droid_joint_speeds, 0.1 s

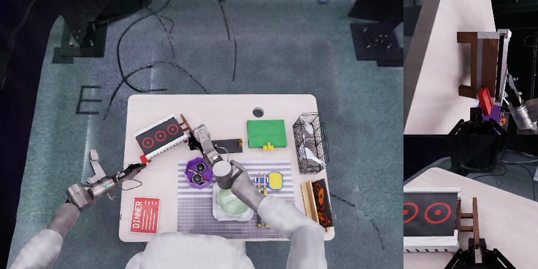R joints 29 20 -66 -68 42 5 -17, 534 3 47, 76 43 -48, 50 -87 0, 8. L joints -4 47 38 -73 -111 32 -23, 409 190 39, 55 -76 -36, 21 -29 93, 0. Camera 74 -17 1281, 35 -1 -94, -1 -100 1

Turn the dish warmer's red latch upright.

[0.00, 0.00, 0.00, 0.00, 0.00, 0.00, 0.00, 1.00, -0.01, 0.10, -0.07, -0.15, -0.14, 0.04, 0.14, 1.00]
